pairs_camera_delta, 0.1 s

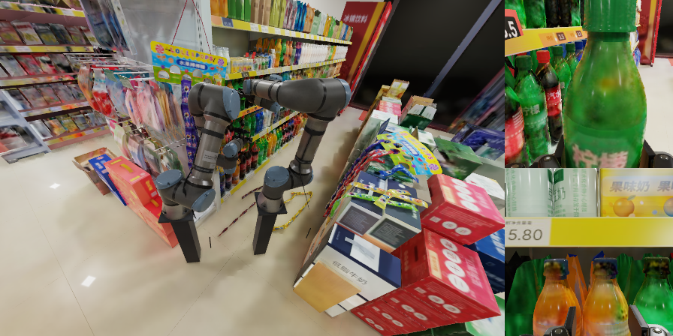R -102 -520 1089, -80 -49 35, 58 -47 66, 50. L -48 -224 1167, 25 -42 87, 96 24 -16, 62. Camera 1346, 9 -77 -63

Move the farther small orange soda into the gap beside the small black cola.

R: position x=-7 y=-14 z=+3 rotation rx=+0.0 ry=+0.2 rz=-0.2 grip=+1 | L: position x=+0 y=+0 z=+0 rotation rx=+0.0 ry=-0.1 rz=+0.0 grip=-40
